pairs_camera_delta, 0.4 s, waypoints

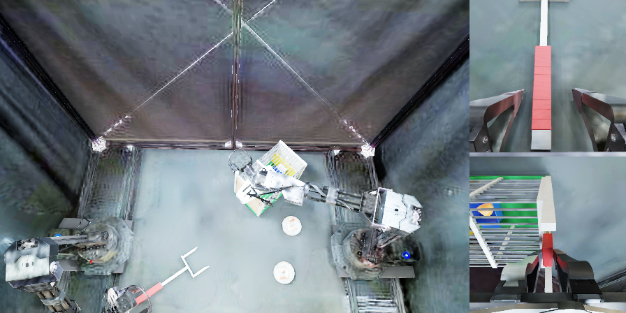R 52 110 1019, -25 18 95, -74 59 -31, 14. L -312 489 1007, 58 -4 82, 57 74 -36, 55. Camera 1144, 2 -44 -90

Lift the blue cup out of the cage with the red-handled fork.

R: position x=+1 y=-1 z=-7 rotation rx=-0.2 ry=+0.3 rz=-0.2 grip=-14 | L: position x=-1 y=-3 z=+5 rotation rx=+0.9 ry=-0.3 rz=-0.1 grip=-1
